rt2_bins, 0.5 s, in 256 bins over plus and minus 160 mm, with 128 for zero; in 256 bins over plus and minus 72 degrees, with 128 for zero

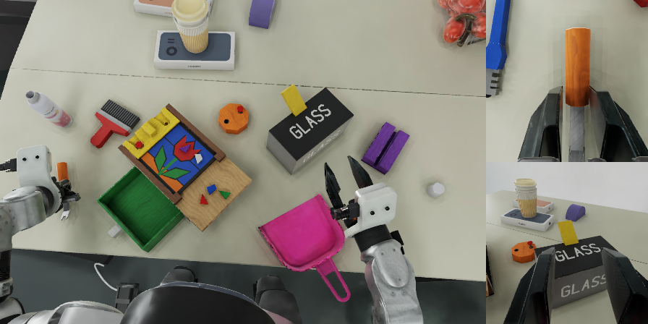R 288 -140 181, 89 46 -5, 46 -89 4, 33. L 221 361 34, 47 20 -86, 35 -93 -3, 18. Camera 70 -22 728, 34 6 -94, 16 -99 0

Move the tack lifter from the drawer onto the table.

0 128 128 128 128 128 128 148 128 127 120 128 128 128 154
